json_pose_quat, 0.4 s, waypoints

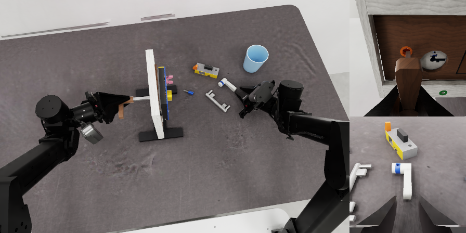R 482 -284 23, 72 49 -49, 58 -81 3, 25. L 434 99 171, 23 -97 -1, -1 1 -100, 17. Camera 149 -6 747, 35 -4 -94, -14 -99 -1
{"right": {"position": [0.482, -0.284, 0.023], "rotation": [0.141, -0.820, -0.270, -0.485], "gripper": 0.025}, "left": {"position": [0.434, 0.099, 0.171], "rotation": [0.078, -0.083, 0.707, -0.698], "gripper": 0.017}}

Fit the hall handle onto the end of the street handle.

{"right": {"position": [0.500, -0.271, 0.011], "rotation": [0.147, -0.823, -0.264, -0.482], "gripper": 0.026}, "left": {"rotation": [0.079, -0.082, 0.707, -0.698], "gripper": 0.000}}
